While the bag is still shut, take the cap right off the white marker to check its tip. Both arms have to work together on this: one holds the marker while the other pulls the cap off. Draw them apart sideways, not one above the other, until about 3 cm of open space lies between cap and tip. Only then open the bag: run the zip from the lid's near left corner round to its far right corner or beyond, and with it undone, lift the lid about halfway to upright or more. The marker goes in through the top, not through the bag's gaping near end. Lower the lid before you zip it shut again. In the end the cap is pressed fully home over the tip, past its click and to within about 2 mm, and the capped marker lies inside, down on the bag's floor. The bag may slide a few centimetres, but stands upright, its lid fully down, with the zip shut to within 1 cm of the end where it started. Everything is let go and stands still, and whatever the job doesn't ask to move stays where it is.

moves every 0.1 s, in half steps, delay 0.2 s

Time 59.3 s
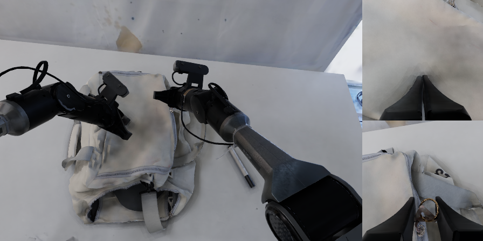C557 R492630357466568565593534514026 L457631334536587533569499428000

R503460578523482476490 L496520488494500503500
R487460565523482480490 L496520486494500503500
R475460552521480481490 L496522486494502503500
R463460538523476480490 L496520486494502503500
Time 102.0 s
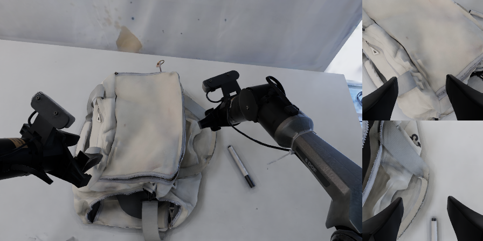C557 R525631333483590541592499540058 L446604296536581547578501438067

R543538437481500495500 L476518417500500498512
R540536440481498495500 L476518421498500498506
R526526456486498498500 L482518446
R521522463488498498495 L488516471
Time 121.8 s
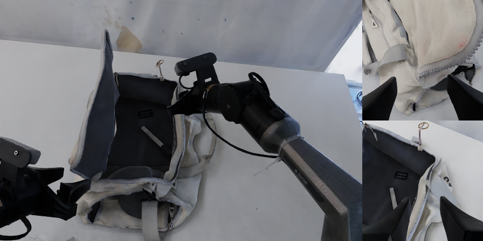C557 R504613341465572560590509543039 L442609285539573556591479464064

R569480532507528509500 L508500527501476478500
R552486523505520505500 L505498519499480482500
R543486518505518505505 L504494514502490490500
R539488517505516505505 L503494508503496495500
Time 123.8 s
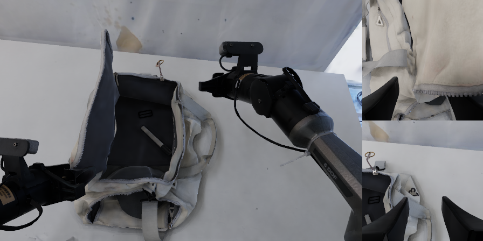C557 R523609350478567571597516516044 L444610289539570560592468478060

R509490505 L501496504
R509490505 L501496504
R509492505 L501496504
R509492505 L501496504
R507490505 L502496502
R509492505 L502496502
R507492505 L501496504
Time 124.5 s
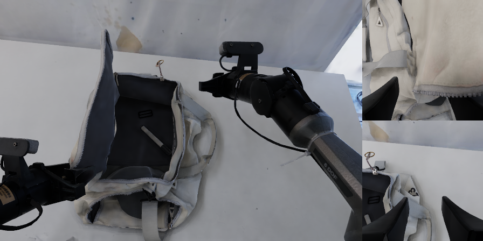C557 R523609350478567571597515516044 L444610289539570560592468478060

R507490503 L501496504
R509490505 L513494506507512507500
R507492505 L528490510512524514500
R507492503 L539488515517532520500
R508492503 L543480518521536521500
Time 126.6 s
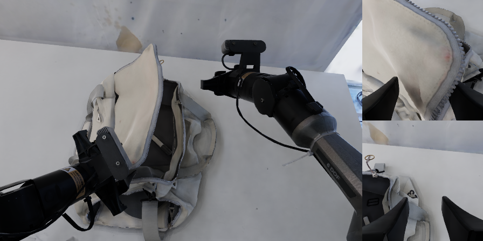C557 R524608350478565572598515516044 L467611297538572558543542420060

L535494503522538523500
L533494503521538521500
L533494501521538521500
L533496501521538521500
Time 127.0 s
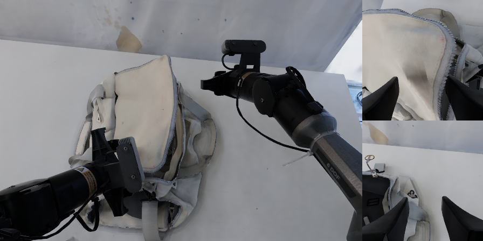C557 R524608350478565572598515516044 L471613297539572557520554418060

L533496501521536521500
L531496502521538521500
L515482482516526514500
L499470464511514504500
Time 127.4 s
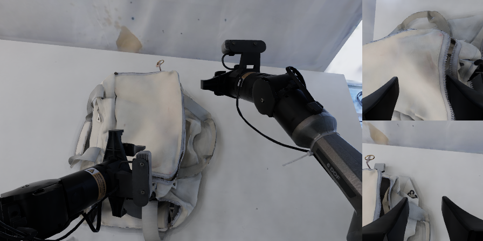C557 R524608350478565572598515516044 L475614297540572556495563422060

L483450452506504499500
L468436448
L470452464
L474446477491484491500
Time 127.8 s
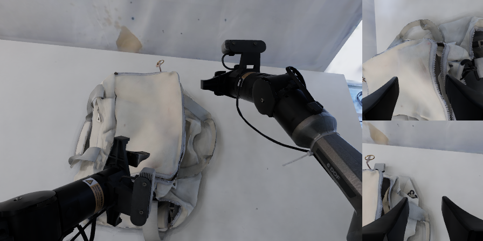C557 R524608350478565572598515516044 L475609290543571556485567427060

L476434487480472485500
L479442507475464479500
L479462525473462480500
L482480543471460480500
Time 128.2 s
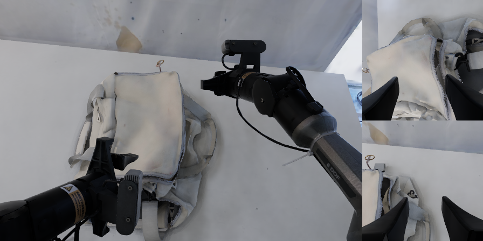C557 R524608350478565572598515516044 L472602287540573555496562421060

L486488553473462482500
L490494554471464482500
L490496554473464482500
L492496554473464482495
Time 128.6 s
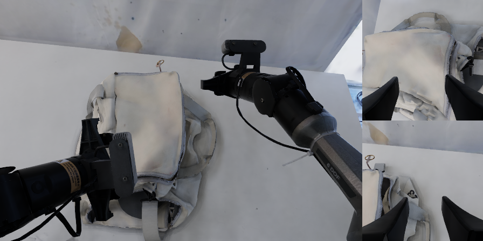C557 R524608350478565572598515516044 L469600295535578552519549415060

L492498556473464482495
L489508564475468481480
L488518570477470483483
L492518566482476487491
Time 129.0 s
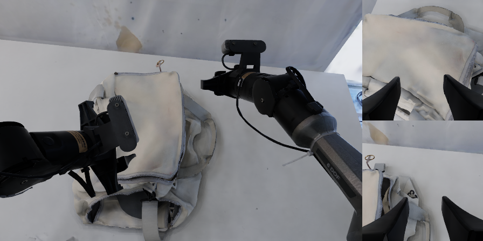C557 R524608350478565572598515516044 L467602305531582547541533415047

L494518570485476484482
L495520576485476484483
L495518574487478484492
R476502518506496501500 L495520574487476484485
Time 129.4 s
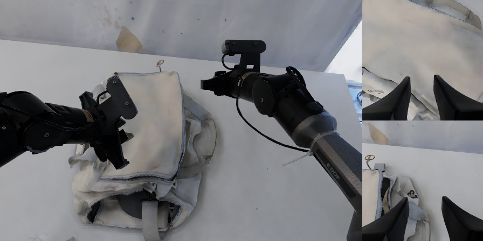C557 R524608350478565572598515516044 L464608315529586541555520419022

R453504535510492502500 L493522578485474484486
R445506540512490502500 L496518569488476486494
R431510542515488504500 L496526555490478485495
R422510546517486504500 L498536543490480487495
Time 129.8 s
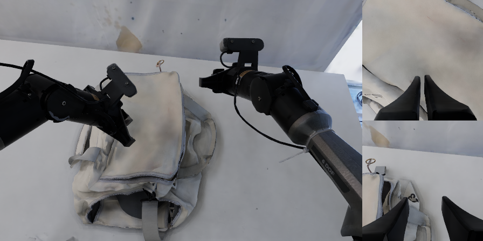C557 R521608354476562574597515518044 L462615326529588537566510425005

R431508540515488504500 L499532533494484489500
R427510539515488504500 L502536524494486489500
R423512538515488504500 L502540516496486488500
R430510535515490504500 L501540508497488490500
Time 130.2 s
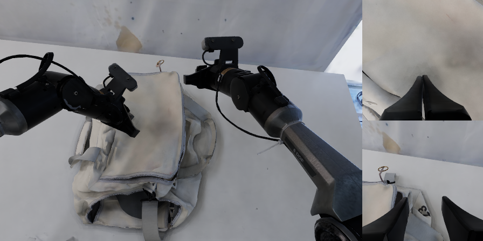C557 R511610361471556577596515525044 L462622331529589534572503430000

R426512531515488504500 L499534506497490494500
R425512529515488504500 L499524506499494496500
R429510527515490504500 L499518506
R448508516510492502500 L498516502
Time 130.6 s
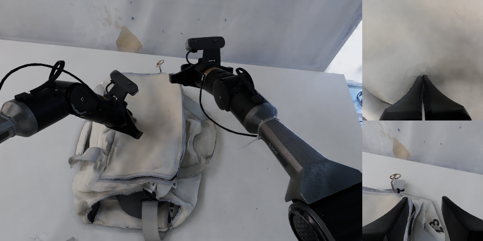C557 R501612366465550579594515532044 L462628332531589534575500434000

R455506511510494502500 L498518500
R459506510508494503500 L498518500
R459506510508494503500 L498520500
R463506510508496503500 L496518499
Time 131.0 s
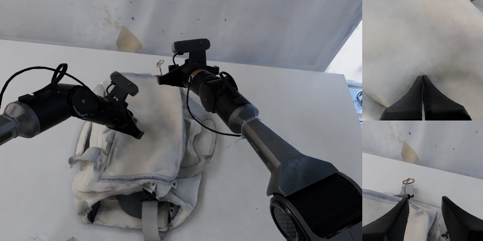C557 R493614369462546580592515536044 L462629332531588535576500435000

R467506507507496503500 L495518497
R466504505507496503500 L495518497
R470504504506496501500 L495520497
R470502504506496501500 L495520495
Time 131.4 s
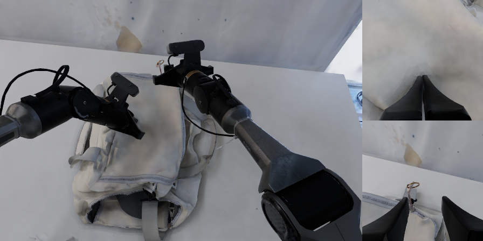C557 R490615370460543581592515537044 L463630333532588536576500435000

R470502504504496501500 L493522495
R476502502 L493522495
R482502501 L493522493
R486502498 L493522493
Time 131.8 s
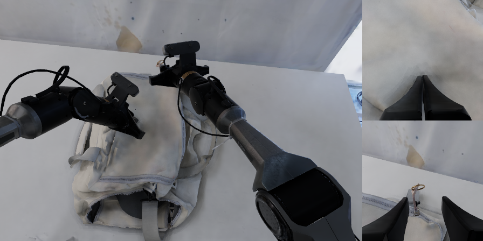C557 R488616371459541581591514539044 L463630333532587537576500435000

R488500498 L493522493
R488500498 L493522493
R488500498 L493522493
R488500498 L493520493
R488502498 L493520493
R488502498 L493518493494500503500
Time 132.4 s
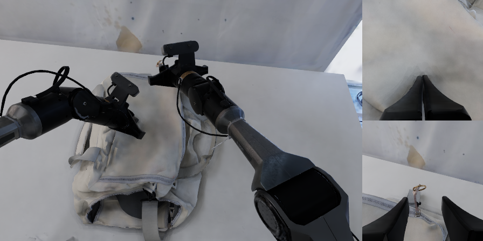C557 R487616371459541581591514539044 L463630333532587537576500435000

R488500498 L493518493494500503500
R488500498 L493518493494500503500
R488502498 L493518493494500503500
R488502498 L493518493494500503500
R488500498 L493518493494498503500
R488500498 L493518493494498503500
R488500498 L493518493494498503500
R476512516503498506500 L493520493494500503500
R464520530501500508500 L493522493494500503500
R469520525501500506500 L493522493494500503500
R473522522499500504505 L493522493494500503500
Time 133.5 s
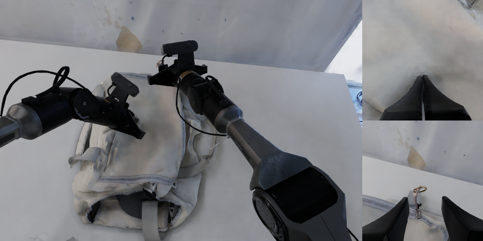C557 R485617374458539582591515539044 L463630333533587537576500435000

R475520522498500502505 L493522493494500503500
R477520522 L493522493494498503500
R480520517 L493522491494498503500
R482520513 L493520491492498503500
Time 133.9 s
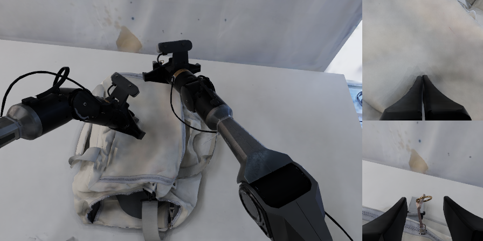C557 R482619379458537583591518538048 L463630333533587537576500434000

R486516512 L493520493494500503500
R485514510 L493520491492500503500
R485514510 L493520493492500503500
R487514510 L493520491492498503500
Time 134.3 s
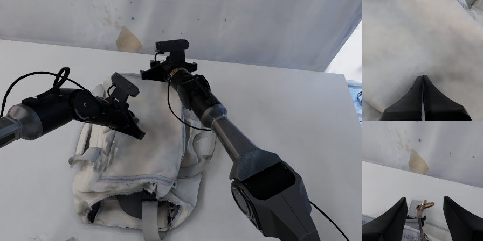C557 R480621382458537583591518538048 L463631333533587538576500435000

R487514508 L493520491492498503500
R490512501 L493520491492500503500
R493512497 L493520493492500503500
R493508495498500500460 L493520493492500503500
